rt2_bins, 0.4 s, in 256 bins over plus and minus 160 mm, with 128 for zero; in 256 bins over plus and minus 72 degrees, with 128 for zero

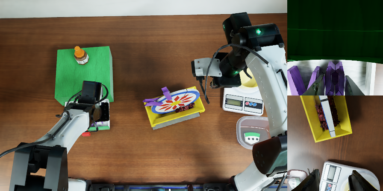R 333 -175 217, 2 17 -99, 100 2 3, 30. L 294 222 27, 30 3 -95, 8 -100 -1, 24. Camera 28 40 906, 35 1 -94, -1 -100 -1

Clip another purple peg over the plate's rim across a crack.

0 128 131 130 130 128 126 176 127 129 128 128 128 129 218
